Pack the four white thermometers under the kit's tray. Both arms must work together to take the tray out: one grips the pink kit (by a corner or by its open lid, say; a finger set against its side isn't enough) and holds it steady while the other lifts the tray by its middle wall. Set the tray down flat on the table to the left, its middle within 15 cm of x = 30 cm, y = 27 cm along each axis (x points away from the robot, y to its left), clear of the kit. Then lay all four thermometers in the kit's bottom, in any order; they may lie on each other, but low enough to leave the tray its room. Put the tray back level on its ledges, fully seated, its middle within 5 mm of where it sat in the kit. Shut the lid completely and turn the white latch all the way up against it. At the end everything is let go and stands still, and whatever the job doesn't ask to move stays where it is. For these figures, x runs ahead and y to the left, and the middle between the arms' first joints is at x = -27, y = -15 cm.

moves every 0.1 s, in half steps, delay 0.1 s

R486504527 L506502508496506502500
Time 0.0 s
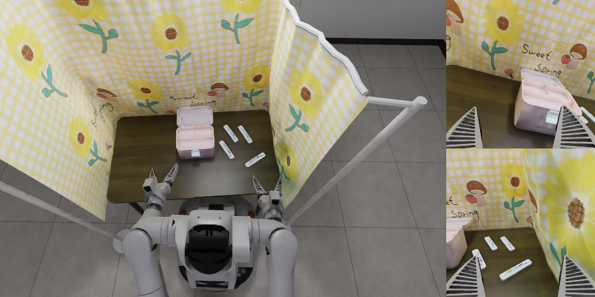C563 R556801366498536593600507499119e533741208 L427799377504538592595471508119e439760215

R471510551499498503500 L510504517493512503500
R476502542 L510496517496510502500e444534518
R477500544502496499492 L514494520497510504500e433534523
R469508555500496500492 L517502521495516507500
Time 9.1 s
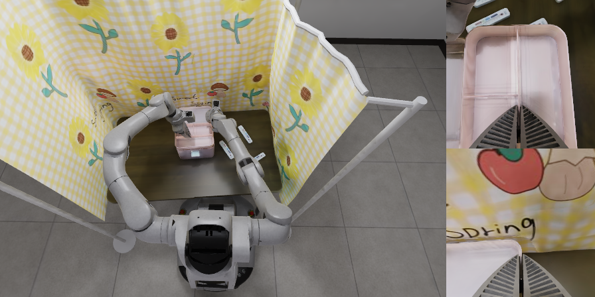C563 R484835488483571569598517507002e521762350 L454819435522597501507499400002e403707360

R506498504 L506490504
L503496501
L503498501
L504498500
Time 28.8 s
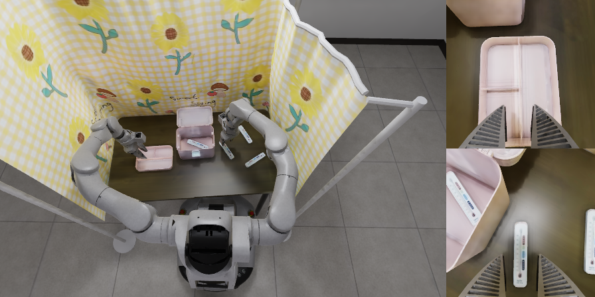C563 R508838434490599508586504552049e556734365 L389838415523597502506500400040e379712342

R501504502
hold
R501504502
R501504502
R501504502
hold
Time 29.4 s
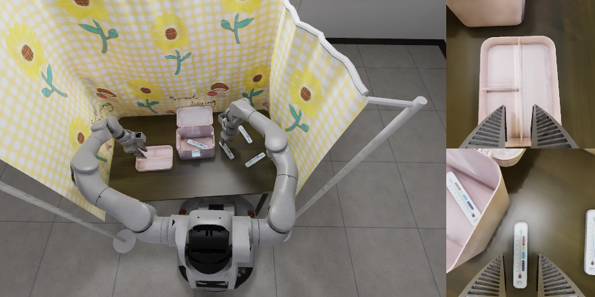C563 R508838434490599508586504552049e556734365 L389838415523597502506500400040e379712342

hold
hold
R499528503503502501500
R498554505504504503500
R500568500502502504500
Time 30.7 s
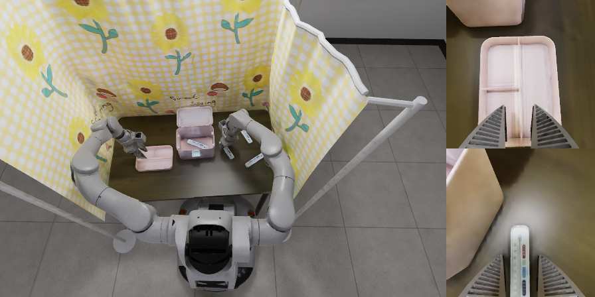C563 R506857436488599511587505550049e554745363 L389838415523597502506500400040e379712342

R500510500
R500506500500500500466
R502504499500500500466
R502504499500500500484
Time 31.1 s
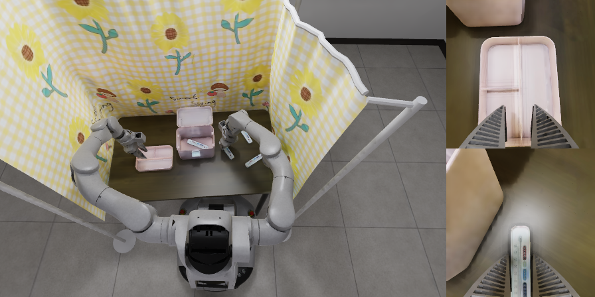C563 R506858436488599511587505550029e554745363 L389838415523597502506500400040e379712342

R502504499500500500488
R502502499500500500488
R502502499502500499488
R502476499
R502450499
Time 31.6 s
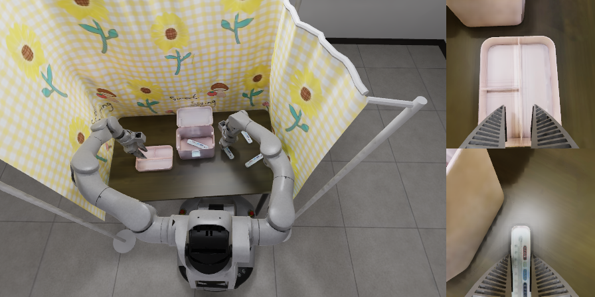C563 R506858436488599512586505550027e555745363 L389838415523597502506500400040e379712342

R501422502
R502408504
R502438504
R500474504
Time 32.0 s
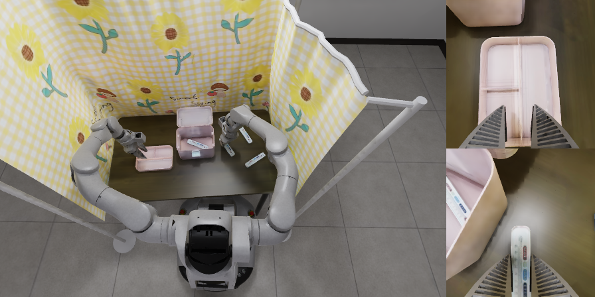C563 R507846436488599512587504550027e558739364 L389838415523597502506500400040e379712342

R497492499
R497494499
R497494499
R497494499
R497494499
hold
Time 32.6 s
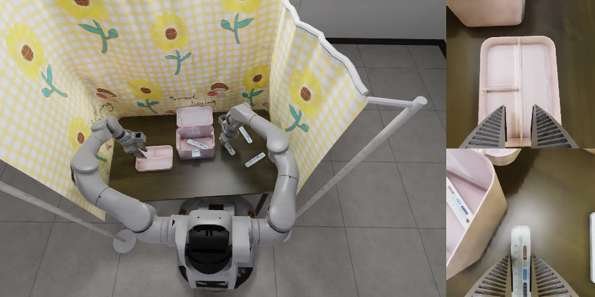C563 R507844436488599512587504550027e558738364 L389838415523597502506500400040e379712342

hold
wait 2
R498470514504496498506
R496442529507494497500
R488414545513492494500
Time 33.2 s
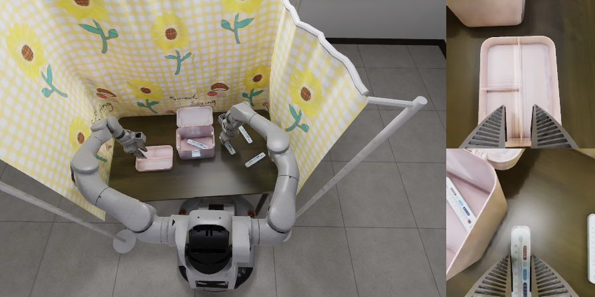C563 R506840437488598513586503551027e558735365 L389838415523597502506500400040e379712342

R484402550517490494500
R470398550517486494500
R464400546515484495500
R446424530513484498500
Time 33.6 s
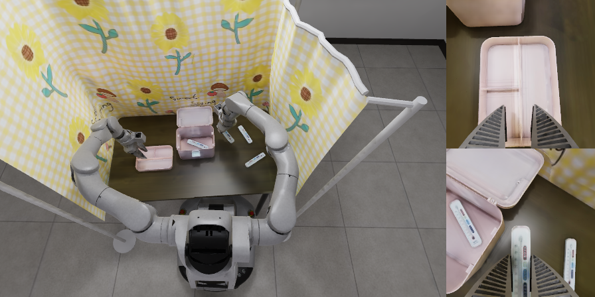C563 R502822446491597522582495557027e554726366 L389838415523597502506500400040e379712342

R438448514509484500500
R436462506507484501500e469466499
R434482496504484503500e471476499
R430500489502486504500
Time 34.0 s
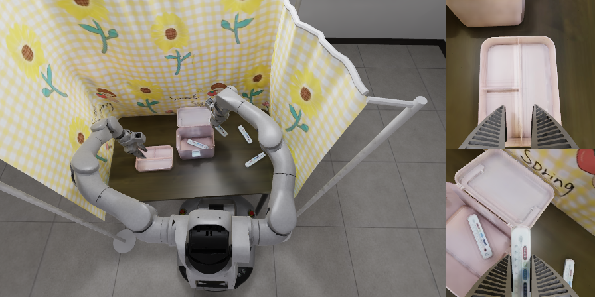C563 R490812448487596525575492566027e548720367 L389838415523597502506500400040e379712342

R431514484501486502500
R461514492501492502500
R461520488499492503500
R447526481497490504500
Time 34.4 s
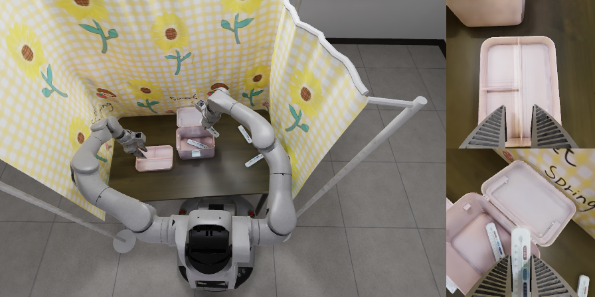C563 R479812446483595525570494571027e542720366 L389838415523597502506500400040e379712342

R435530476497488504500
R462522485498492501500
R467534487498492501500
R460548486498492501500
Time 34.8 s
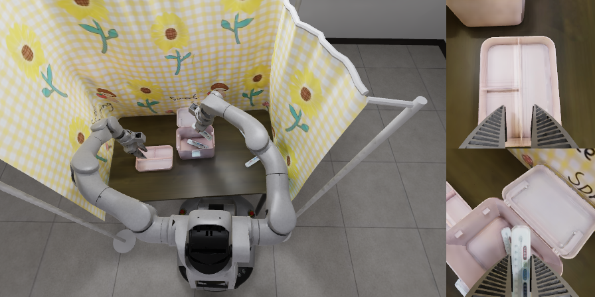C563 R469816442479595521565497576027e537722366 L389838415523597502506500400040e379712342

R459548484498492501500
R477558493
R493572499
R499560498
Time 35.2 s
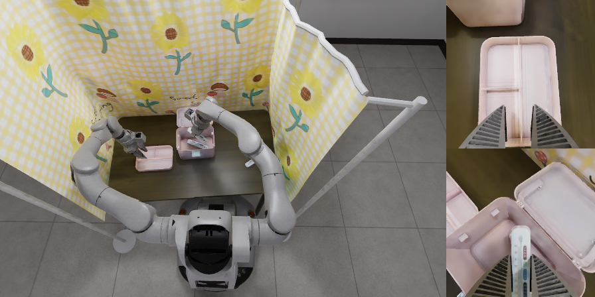C563 R462825440478595520562499578027e532728364 L389838415523597502506500400040e379712342

R500562500
R502572504
R502562499
R502558499
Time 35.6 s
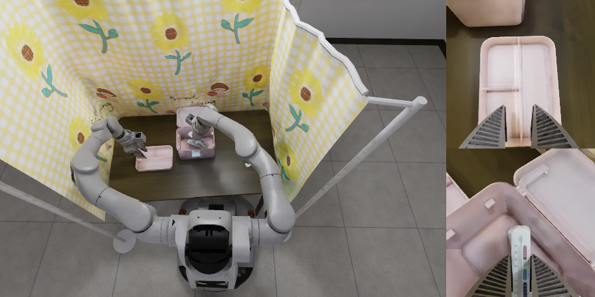C563 R463837440478596520562499578027e530735363 L389838415523597502506500400040e379712342

R503566501
R502562499
R499548498
R499532498
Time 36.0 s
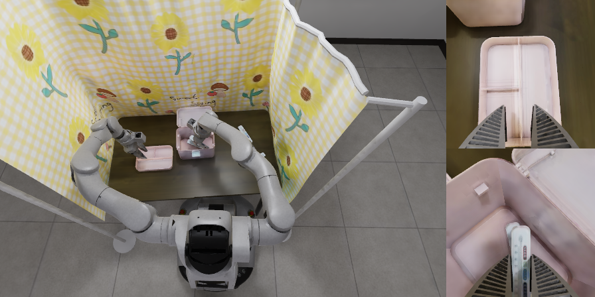C563 R463847441478596519563499578027e527742361 L389838415523597502506500400040e379712342

R499526498
R503520501
R501516502
R501510502500498500515
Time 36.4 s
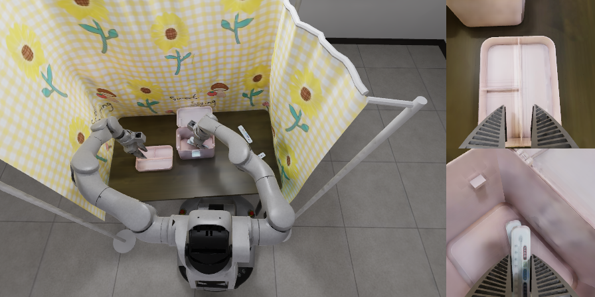C563 R463851440478596519563499578027e525745359 L389838415523597502506500400040e379712342

R500506500500498500515
R503506501502498499510
R503506501
Re498508496
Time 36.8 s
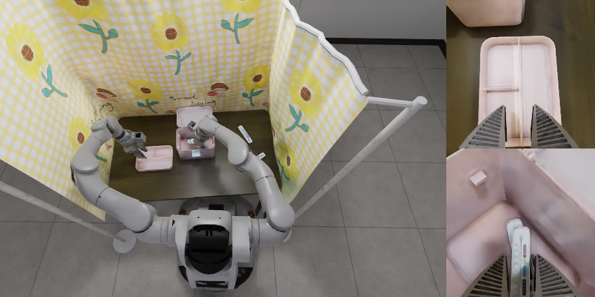C563 R463852440478596519562499578041e525746359 L389838415523597502506500400040e379712342

Re496508495
R507510492
R504480498
R499452503
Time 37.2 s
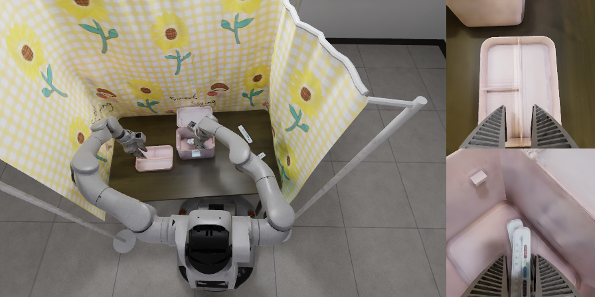C563 R463852440478596519562499579041e525746359 L389838415523597502506500400040e379712342

R496420506
R496404506
R498394510503500501506
R496392511503500501506
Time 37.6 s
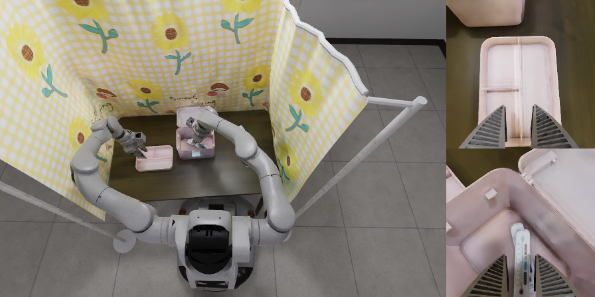C563 R463839438478596518562499579042e530738362 L389838415523597502506500400040e379712342

R496394511503500501506
R494394510
R495430509
R493466508
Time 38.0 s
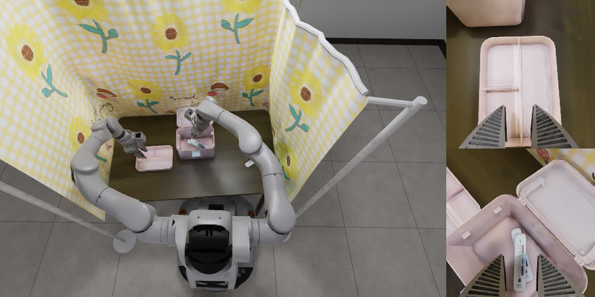C563 R463822439478596518562499578048e531728364 L389838415523597502506500400040e379712342

R494486505
R495486507
R495488507
R494488505
R497494504
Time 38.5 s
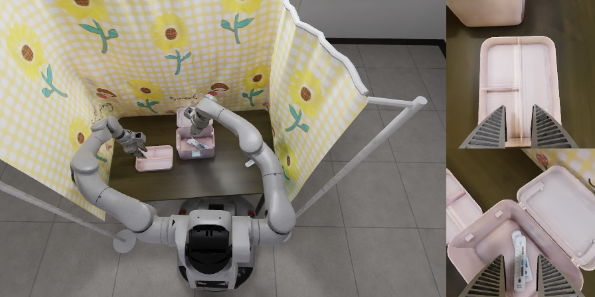C563 R462820439478596519562499578049e531727364 L389838415523597502506500400040e379712342

R501498502
hold
hold
hold
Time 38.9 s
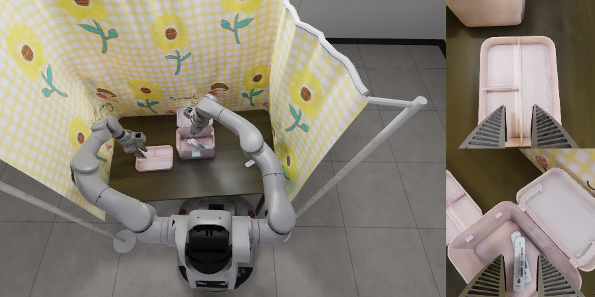C563 R462819440477596519562499579049e532726365 L389838415523597502506500400040e379712342

hold
R522498494498488496500
R544498490494478492500
R563496492494472487500
R564492490494468487500
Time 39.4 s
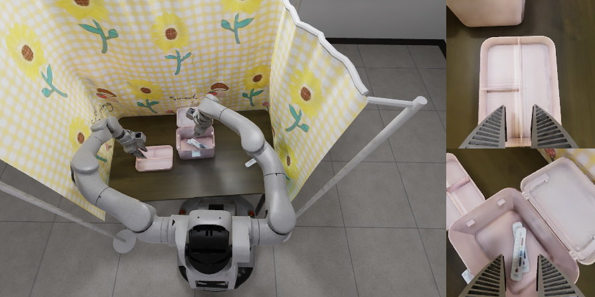C563 R468820437480597513553499585049e534724365 L389838415523597502506500400040e379712342

R538492495497480493500
R540494496498480492500
R558500488497472488500
R569500487496468487500
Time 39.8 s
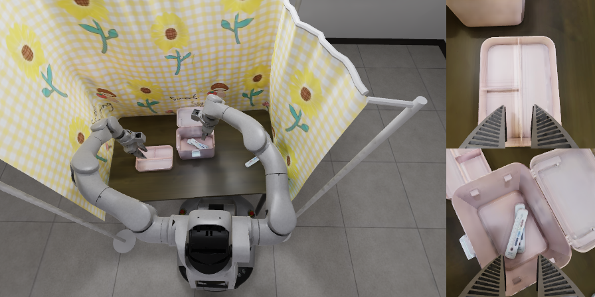C563 R479820434486599507537499593049e539720366 L389838415523597502506500400040e379712342

R567500488498468486500
R566502484497470484500
R566504484497472484500
R564506485499472483500
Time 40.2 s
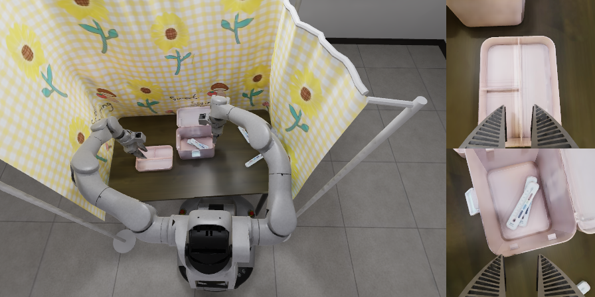C563 R493821431497600502516499599049e546714366 L389838415523597502506500400040e379712342

R566508484499472483500
R567510482499472483500e532486498
R567512482500474482500e534488497
R562516477499476485500
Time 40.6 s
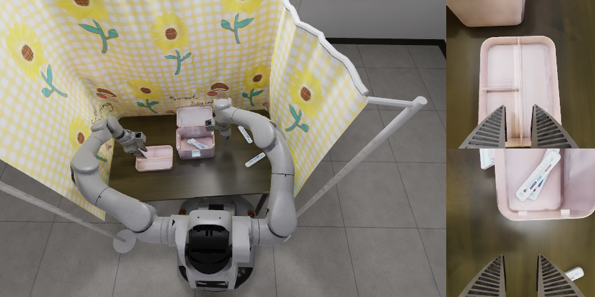C563 R507824428510600502497498600049e551711366 L389838415523597502506500400040e379712342

R563516479500476482500
R567516483502476481500
R565518482503476483500
R567520482503476483500
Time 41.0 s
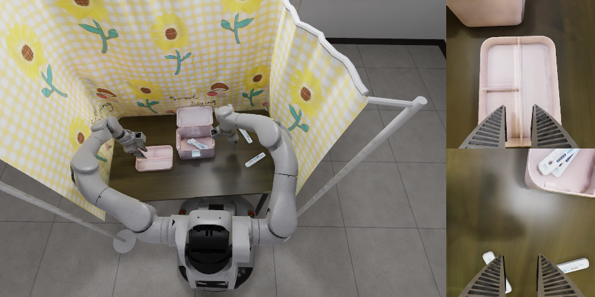C563 R520828424522597505480499598049e555707365 L389838415523597502506500400040e379712342

R566520480505476482500
R563520479505478482500
R566522480504480480500e516494497
R563522483507482481500e514500498
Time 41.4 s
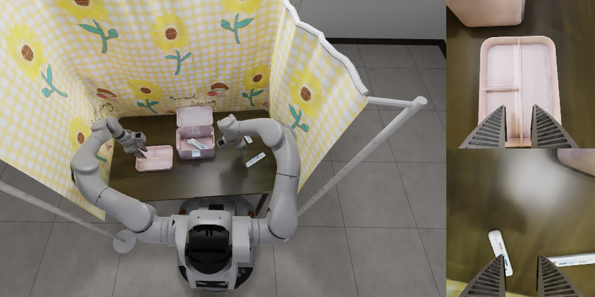C563 R532832421532594513463500593049e559704364 L389838415523597502506500400040e379712342

R558522481506486484500
R541516485502492490500
R533512491503492492500
R532510493505492491500
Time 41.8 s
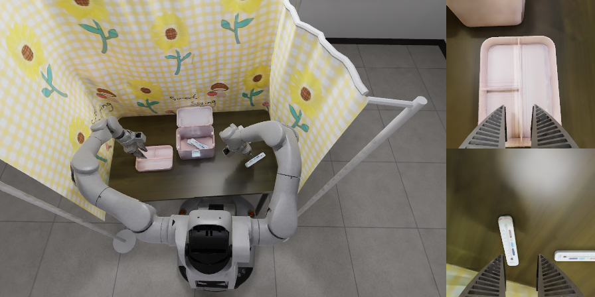C563 R541836418539590519455500589049e561704364 L389838415523597502506500400040e379712342

R530508492503494492500
R524506495501496493500
R522506496502496495500
R521506497502496495500
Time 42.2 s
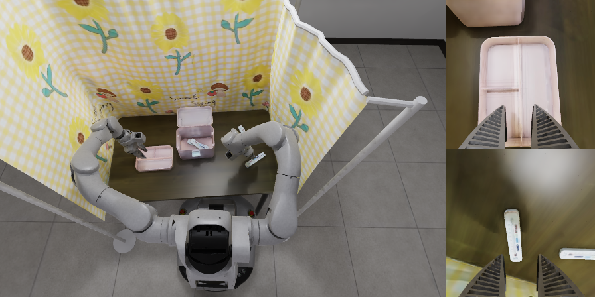C563 R545837417542588523451500587049e561704363 L389838415523597502506500400040e379712342

R516504497
R514502498501498497500
R516504497503498496500
R518504496502498495500
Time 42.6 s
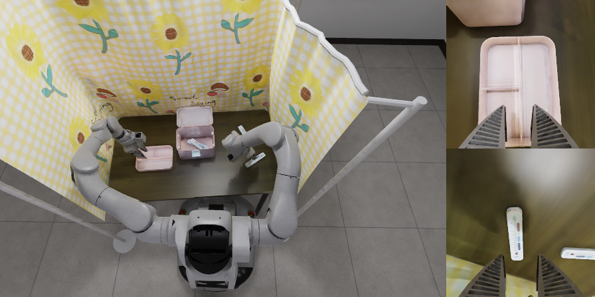C563 R546838416543587525449500586049e561704363 L389838415523597502506500400040e379712342

R516504497
R515506495500498496500
R512504497
R510504497
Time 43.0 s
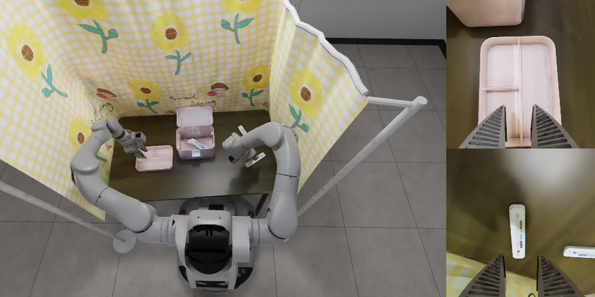C563 R548839416544586526448500585049e561704364 L389838415523597502506500400040e379712342

R508502498
R508502498
R508500498
R508500498
R506500499
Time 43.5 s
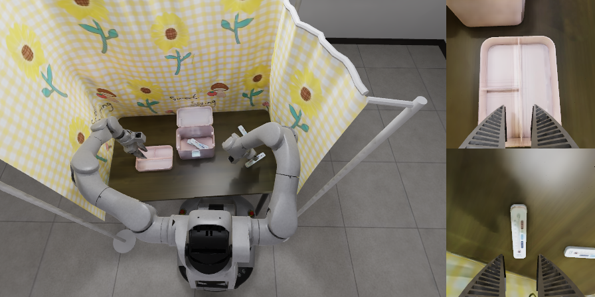C563 R549839416544586526448501585049e560704364 L389838415523597502506500400040e379712342

hold
hold
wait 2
R510524506502498499500
R519548513503498496500
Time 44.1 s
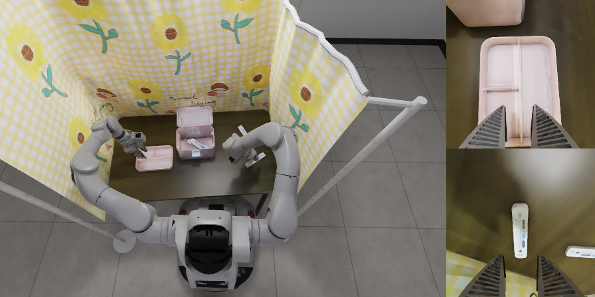C563 R549840416545585527448501585049e560705364 L389838415523597502506500400040e379712342

R524558508
R520558508503500496500
R514548507
R511540504
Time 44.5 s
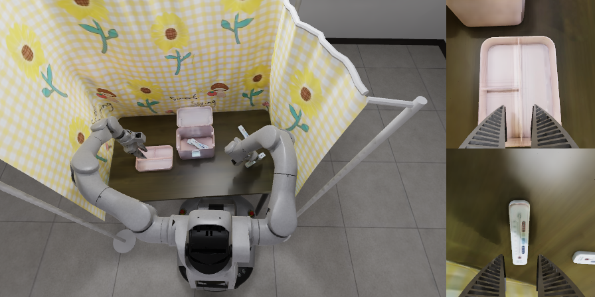C563 R554849419547584529447500585049e560713365 L389838415523597502506500400040e379712342

R508528503
R505524502
R503520501
R502516499
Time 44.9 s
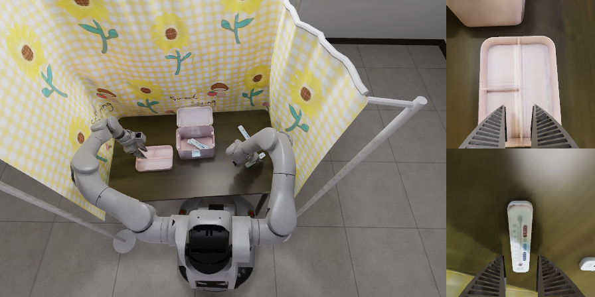C563 R556854420547583529448500585049e560718366 L389838415523597502506500400040e379712342

R499512498
R500510500
R500508500498498501466
R497506499498498501466
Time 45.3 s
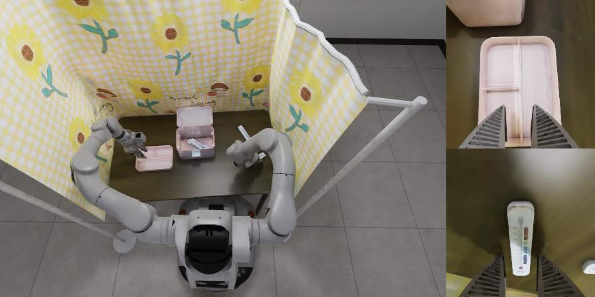C563 R557856420547583529447500585040e560719366 L389838415523597502506500400040e379712342

R496504497499500503484
R496502497499500503489
R496502497498500501489
R496504497498500501489
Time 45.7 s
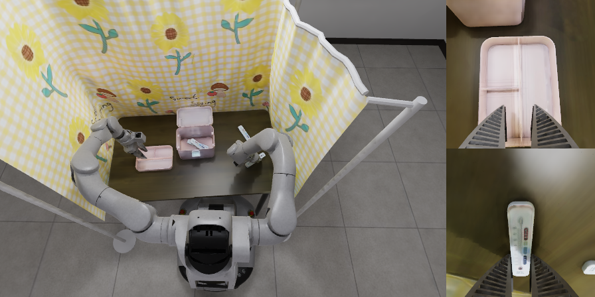C563 R557856420547583529447500585027e561718365 L389838415523597502506500400040e379712342

R496478497
R496450497
R498422501
R497410504
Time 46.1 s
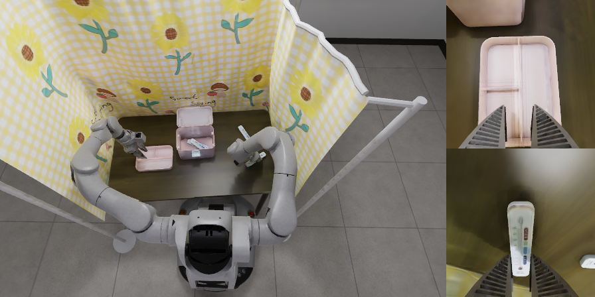C563 R557851419547584529447501585027e561714365 L389838415523597502506500400040e379712342

R494440505e515460490
R492476506e509490496
R497496504
R497496504
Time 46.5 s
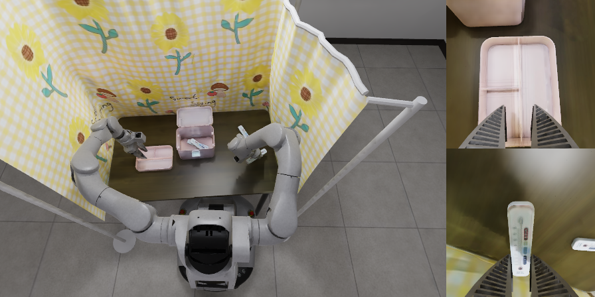C563 R557842420546584528447501585027e564706364 L389838415523597502506500400040e379712342

R497498504
R497498504
R497498504
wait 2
R474486506502498499506
R447472510503496501500
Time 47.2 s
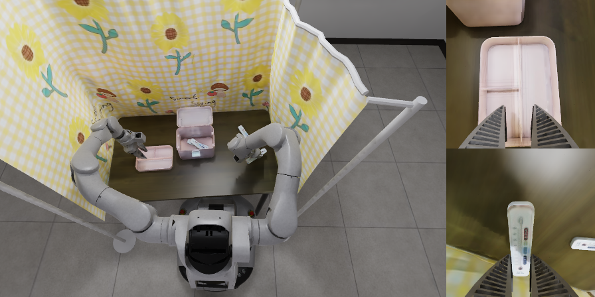C563 R556841420546584529447500585027e563706364 L389838415523597502506500400040e379712342

R453476509
R456474510502496499500
R445468511502494499500
R436464515503494501500
